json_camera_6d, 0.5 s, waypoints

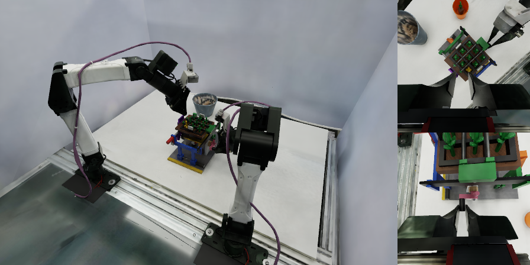R 81 69 873, -76 20 62, 47 -48 74, 15. L -61 -97 852, 68 41 61, 30 60 -74, 34. Camera 692, -1 -77 -63
{"right": {"position": [0.081, 0.069, 0.873], "rotation": [-0.442, -0.857, -0.267, 0.474, -0.475, 0.741], "gripper": 0.015}, "left": {"position": [-0.061, -0.097, 0.852], "rotation": [0.668, -0.685, -0.292, 0.297, 0.605, -0.739], "gripper": 0.034}}

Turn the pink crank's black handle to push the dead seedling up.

{"right": {"position": [0.091, 0.041, 0.878], "rotation": [-0.435, -0.829, -0.352, 0.473, -0.543, 0.694], "gripper": 0.000}, "left": {"position": [-0.061, -0.097, 0.852], "rotation": [0.672, -0.681, -0.292, 0.287, 0.603, -0.744], "gripper": 0.034}}
